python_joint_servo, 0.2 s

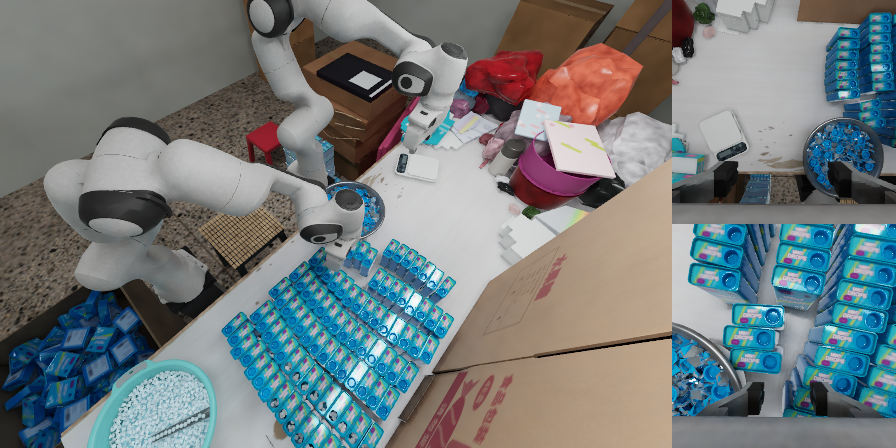R joints 33 22 17 -119 -10 140 83, 382 118 163, 0 0 -100, 30 -95 0, 42. L joints 9 -26 16 -142 7 116 64, 364 508 361, -1 -2 -100, 2 -100 2, 78. Camera 623 -193 957, -36 39 -85, 74 68 0
right.servo_j([0.582, 0.390, 0.289, -2.074, -0.166, 2.445, 1.453])
right.gripper.move(0.042)
left.servo_j([0.154, -0.457, 0.284, -2.482, 0.124, 2.023, 1.111])
left.gripper.move(0.078)

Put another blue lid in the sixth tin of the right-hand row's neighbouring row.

right.servo_j([0.634, 0.450, 0.289, -1.978, -0.179, 2.399, 1.522])
